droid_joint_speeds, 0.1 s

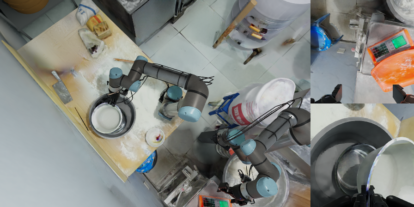R joints 14 -106 119 -104 -59 2, 350 -562 255, 50 11 -86, 84 18 51, 7. L joints 71 -127 111 -103 -83 -15, 374 322 431, 50 -3 -87, 3 100 -2, 88. Camera 358 -181 1541, -15 -11 -98, -61 79 0

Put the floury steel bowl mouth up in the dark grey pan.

[0.12, 0.20, 0.38, -0.68, -0.13, 0.14, 1.00, 0.00, 0.00, 0.00, 0.00, 0.00, 0.00, 0.00]
